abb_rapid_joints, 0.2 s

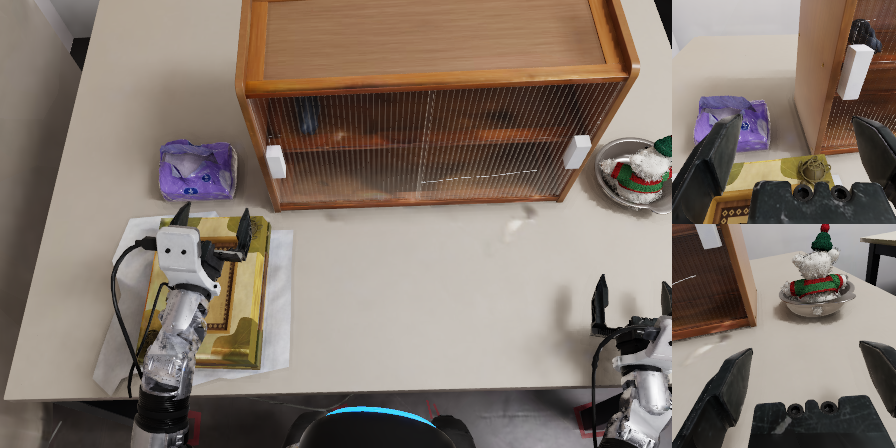R joints -1 -28 -18 28 29 -13 28, 331 -337 61, 100 -4 -5, -4 -100 -2, 81. L joints 0 41 17 -24 -44 35 2, 351 251 163, 100 -4 -8, -4 -100 1, 80. Camera 2 5 860, 44 10 -89, 11 -99 -6
T_ROB_R: MoveAbsJ [-0.6,-28.1,-18.1,27.9,29.2,-12.6,28.3], vmax, fine, tool0;
T_ROB_R: g_MoveTo 80.8;
T_ROB_L: MoveAbsJ [-0.4,41.2,17.4,-24.2,-43.8,35.0,1.7], vmax, fine, tool0;
T_ROB_L: g_MoveTo 79.9;

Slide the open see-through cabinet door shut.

T_ROB_R: g_MoveTo 81.2;
T_ROB_L: MoveAbsJ [-0.2,41.7,18.2,-24.0,-44.0,34.9,1.5], vmax, fine, tool0;
T_ROB_L: g_MoveTo 80.9;
